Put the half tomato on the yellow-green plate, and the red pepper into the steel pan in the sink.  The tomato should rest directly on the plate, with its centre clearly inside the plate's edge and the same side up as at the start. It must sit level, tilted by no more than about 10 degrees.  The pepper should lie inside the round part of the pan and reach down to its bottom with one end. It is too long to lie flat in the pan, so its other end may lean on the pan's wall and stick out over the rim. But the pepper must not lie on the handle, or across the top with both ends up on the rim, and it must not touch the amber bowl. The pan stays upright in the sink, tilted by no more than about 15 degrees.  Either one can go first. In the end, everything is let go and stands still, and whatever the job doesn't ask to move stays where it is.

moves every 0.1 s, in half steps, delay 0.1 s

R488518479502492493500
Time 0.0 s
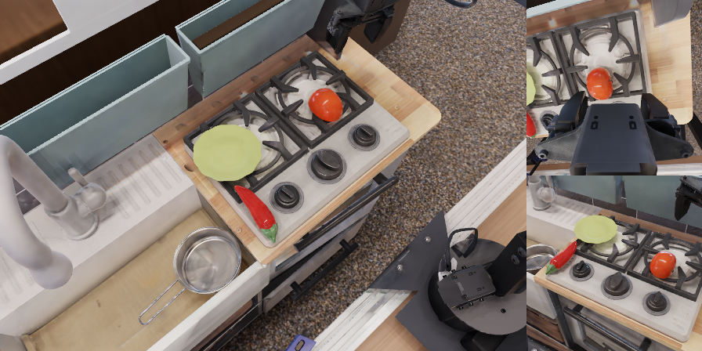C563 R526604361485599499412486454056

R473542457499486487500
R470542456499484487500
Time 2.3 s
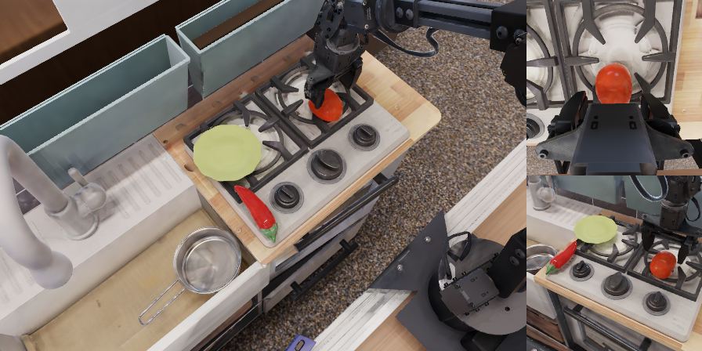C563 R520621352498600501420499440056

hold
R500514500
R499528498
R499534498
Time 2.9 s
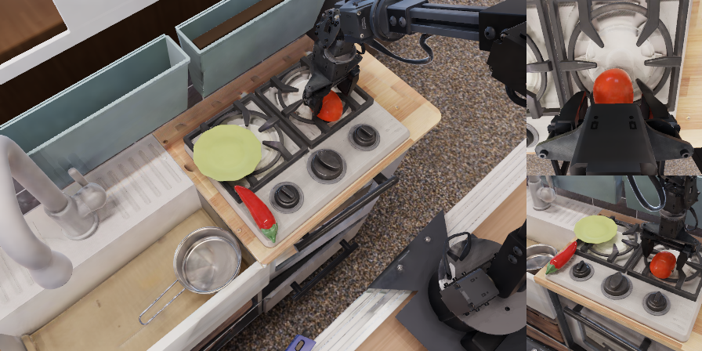C563 R520626352498600502420499440056

R499520498
R499508498498500501476
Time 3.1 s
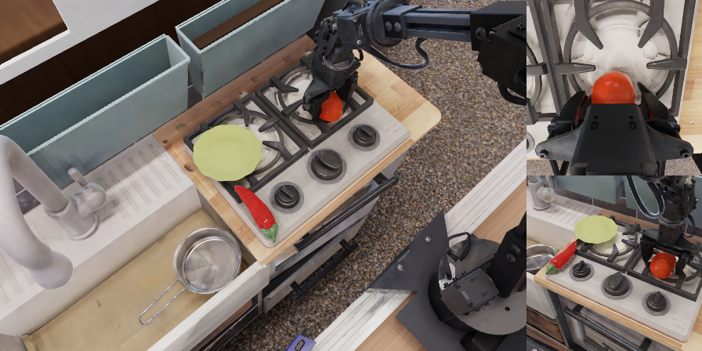C563 R520629352498600501420499440056

R500502500500500500476
R500500500500502500487
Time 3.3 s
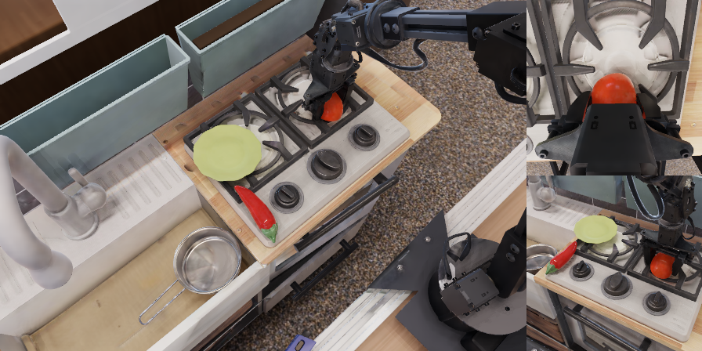C563 R520629352498600501420499440043

R499500498500502500491
R500500500500500500491
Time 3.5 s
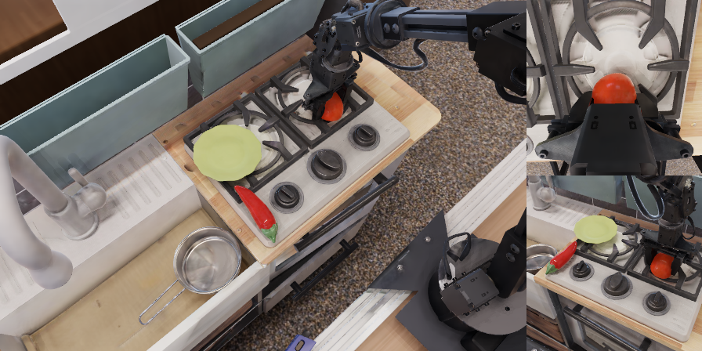C563 R520629352498600501420499440041

R500500500500500500491
R500484500
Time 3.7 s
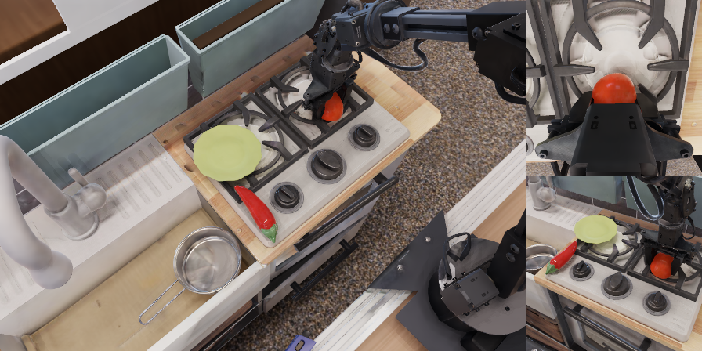C563 R520629352498600501420499440041

R499468498
R493450498
R488438496
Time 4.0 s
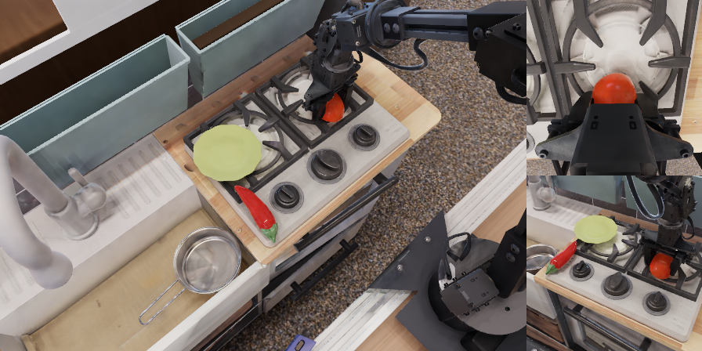C563 R520628351500600499420499440041

R487452501
R493476503
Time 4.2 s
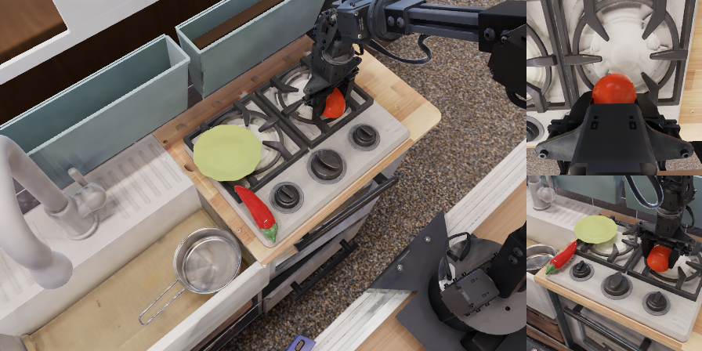C563 R519623350500600499420499440041

R498490501
R501492502
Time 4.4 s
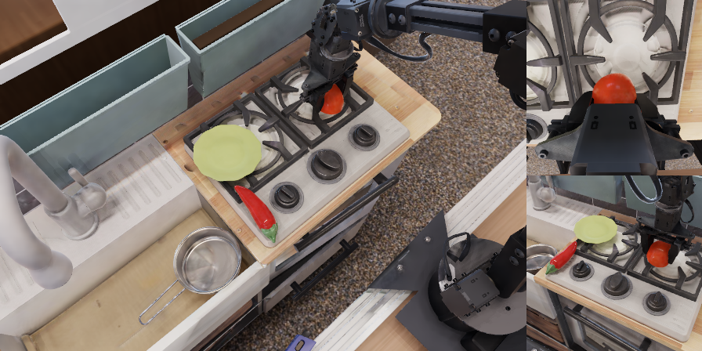C563 R519622350499600500420499440041

R501492502
R501492502
R499492503
R499494503
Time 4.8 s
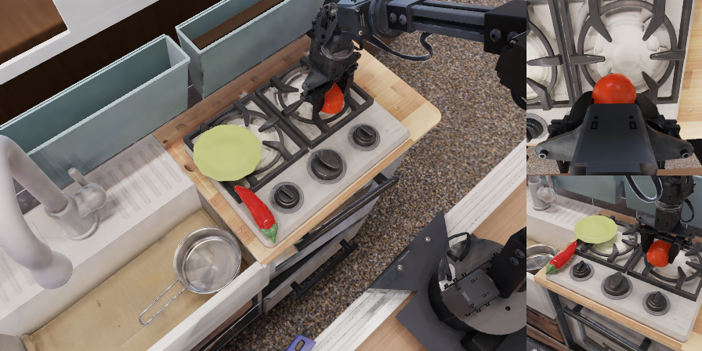C563 R519622350499600500420499440041

hold
hold
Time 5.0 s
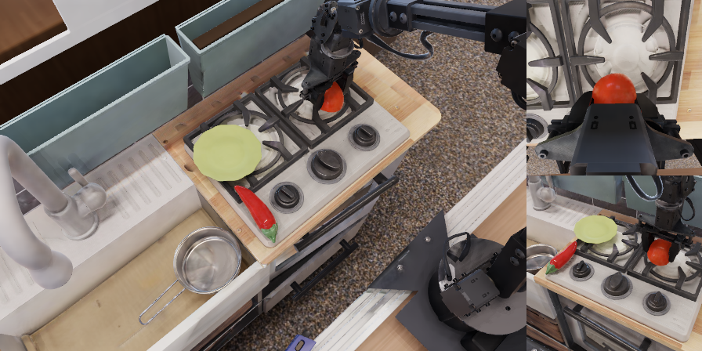C563 R519621350499600500420499440041

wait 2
R475500484
R448500471
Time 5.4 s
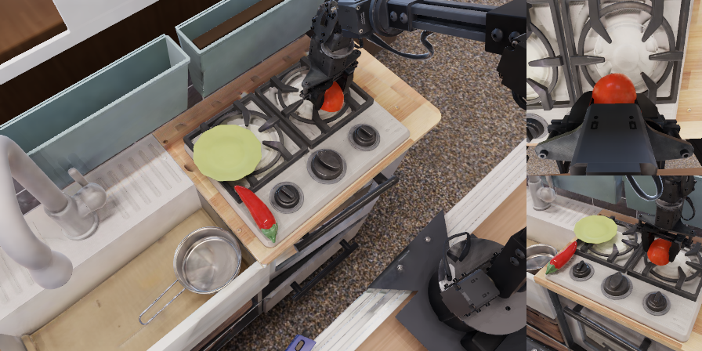C563 R518621350499600500419499441041

R445500469
R442500466
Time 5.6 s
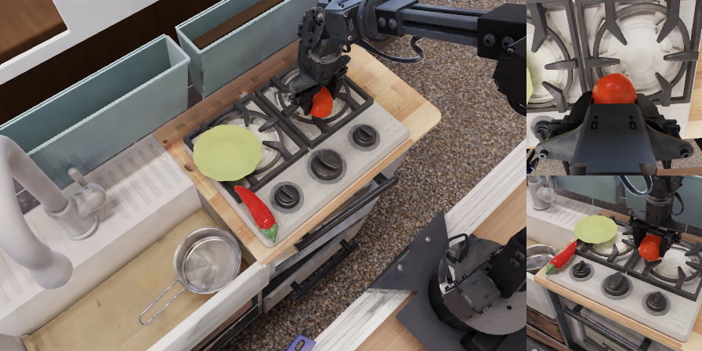C563 R513621347499600500419499442041

R439502463
R434502461
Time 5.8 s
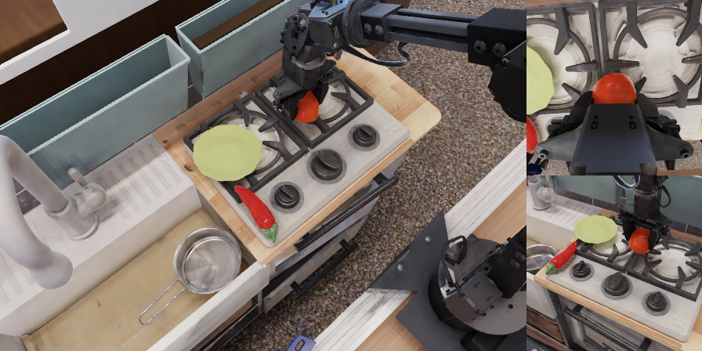C563 R508620344498600501419499442041

R431502460
R431502460
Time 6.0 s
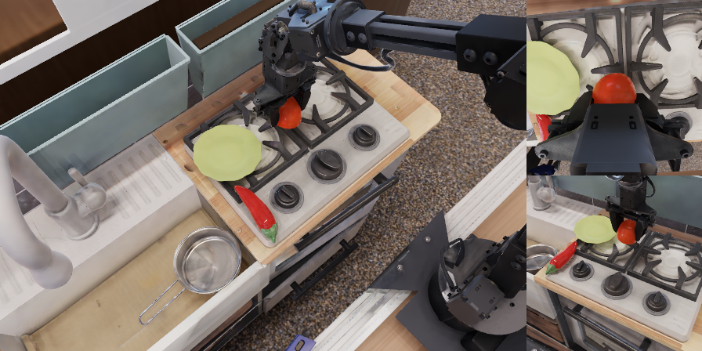C563 R501619341497600502419499442041

R433508459
R460508475
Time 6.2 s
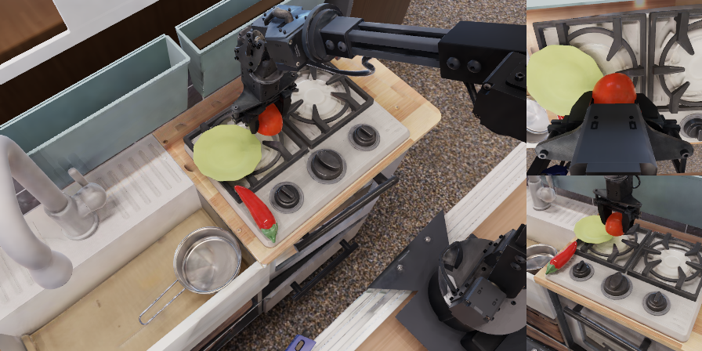C563 R494618338497600502419499442041

R466516479
R465520477
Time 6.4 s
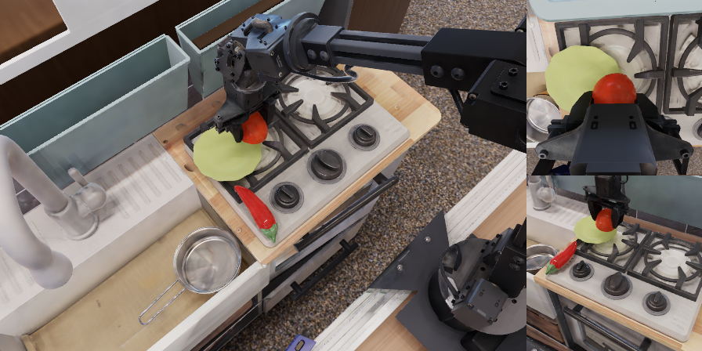C563 R490619335497600502419499441041

R464522478
R469520480
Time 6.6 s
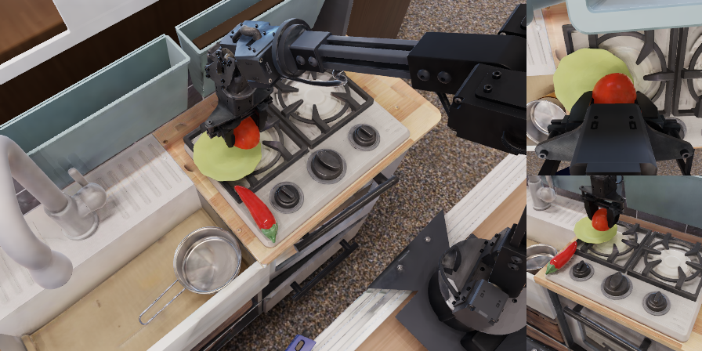C563 R487620333497600501419499441041

R475518484
R486514490
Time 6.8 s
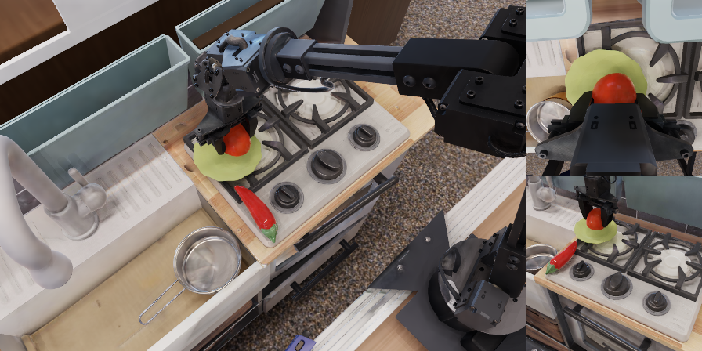C563 R484621331498600501419499441041

R494516496
R497520497
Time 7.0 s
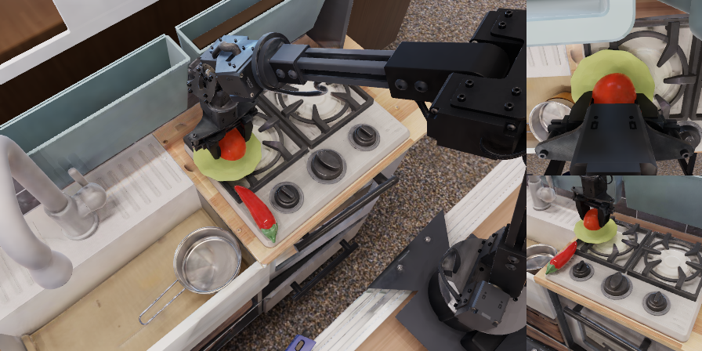C563 R483622331498600501420499440041

R499524496
R497524499
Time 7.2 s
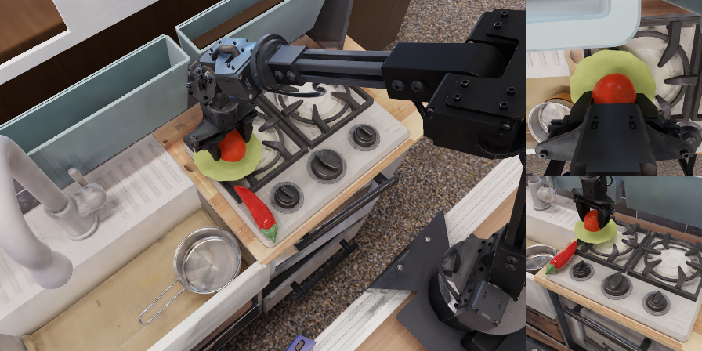C563 R483623331498600501420499440041

R497524499
R499522498
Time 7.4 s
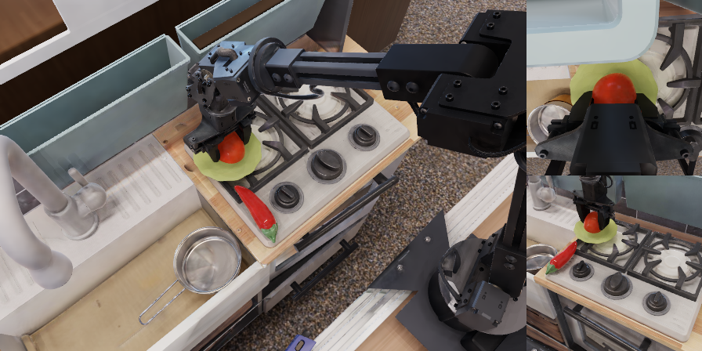C563 R483624331498600501420499440041

R499516498
R499512496
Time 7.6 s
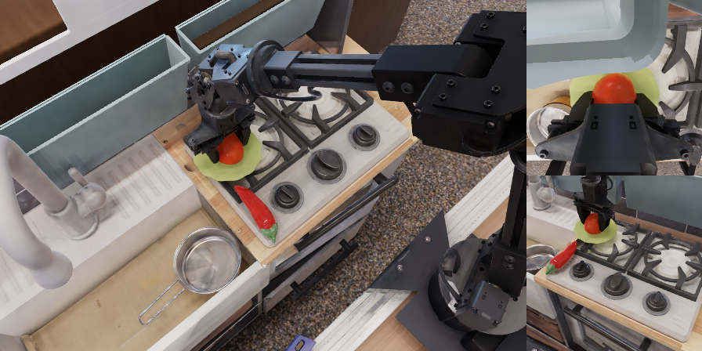C563 R483625331498600501420499440041

R499510496
R499510498
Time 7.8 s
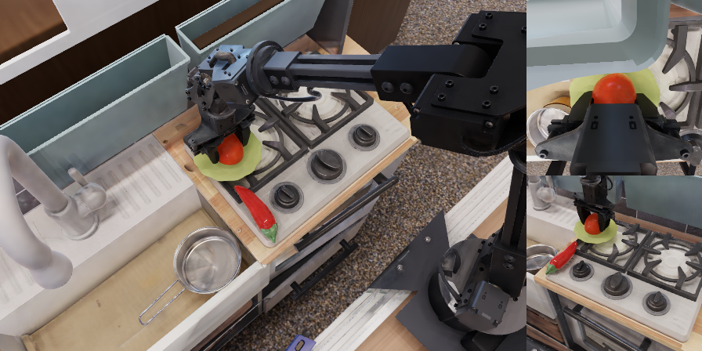C563 R482625331498600501420499440041

R499510498
R502510499
R499506498
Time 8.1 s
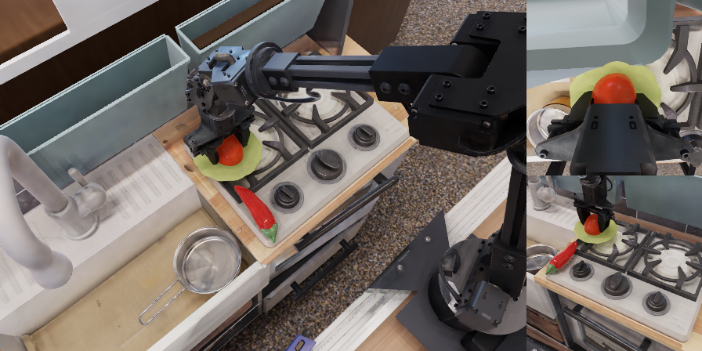C563 R482626331498600501420499440041

R500504500
hold
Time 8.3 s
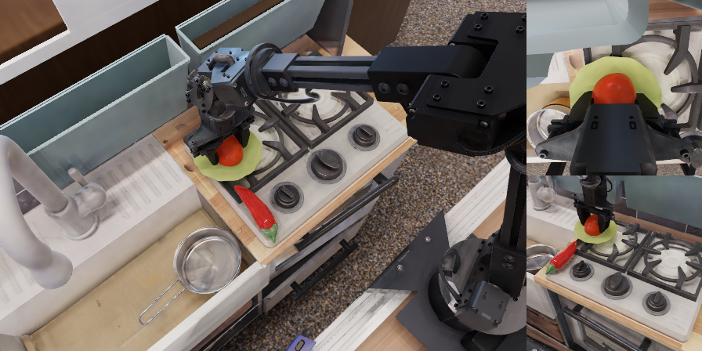C563 R482626331498600501420499440041

hold
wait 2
R500500500500500500514
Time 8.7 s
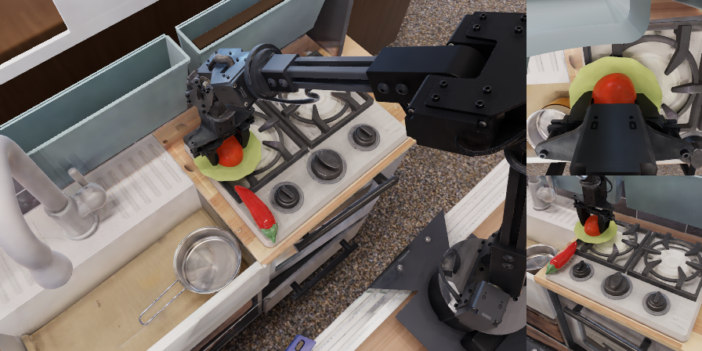C563 R482627331498600501420499440041

R500500500500500500511
R500500500500500500506
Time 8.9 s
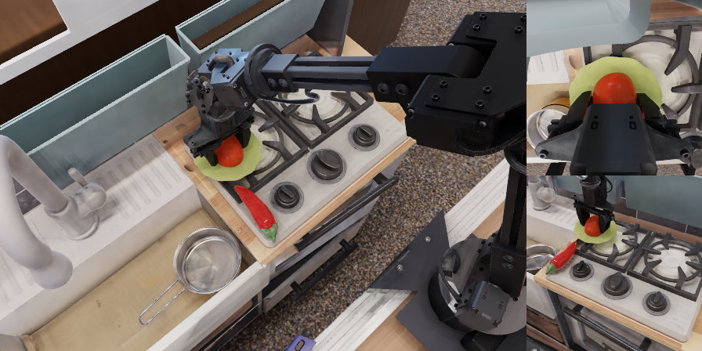C563 R482627331498600501420499440048

hold
hold
